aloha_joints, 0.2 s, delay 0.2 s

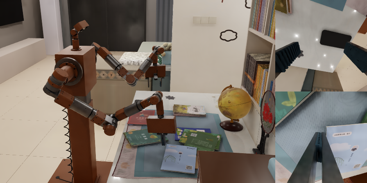R joints 144 -102 -74 -73 -23 116 -92, 566 -273 39, 13 -2 -99, 97 -19 13, 0. L joints -143 -114 65 -98 51 134 113, 472 409 152, 0 1 -100, -97 -25 -1, 88. Torso joints 65. Base. Head 0 52. Camera 585 -1723 877, -11 93 -34, 99 12 0
[-2.504, -1.982, 1.143, -1.712, 0.886, 2.343, 1.973, 1.00, 2.510, -1.773, -1.293, -1.278, -0.400, 2.017, -1.610, 0.00, 0.065, 0.000, 0.000, 0.000, 0.000, 0.909]

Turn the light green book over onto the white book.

[-2.504, -1.982, 1.143, -1.712, 0.886, 2.343, 1.973, 1.00, 2.482, -1.773, -1.294, -1.278, -0.393, 1.990, -1.610, 0.00, 0.065, 0.000, 0.000, 0.000, 0.000, 0.908]
